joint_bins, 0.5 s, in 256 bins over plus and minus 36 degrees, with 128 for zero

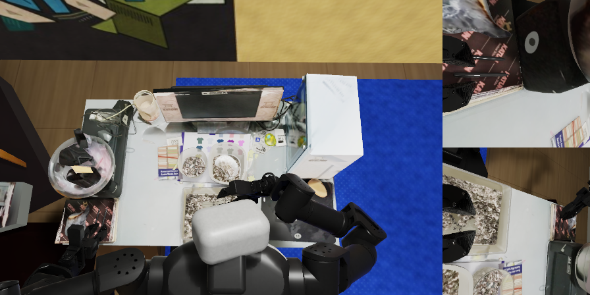R joints -25 -46 47 -144 -12 60 53, 249 19 187, -9 68 -73, 99 13 0, 23. L joints -68 110 -146 -105 66 -29 2, 164 511 40, 64 -8 -76, -13 -99 0, 21. Camera 56 12 1381, 32 0 -95, 1 -100 0

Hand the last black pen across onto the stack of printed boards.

128 128 128 128 128 128 128 67 153 163 167 97 119 149 118 61
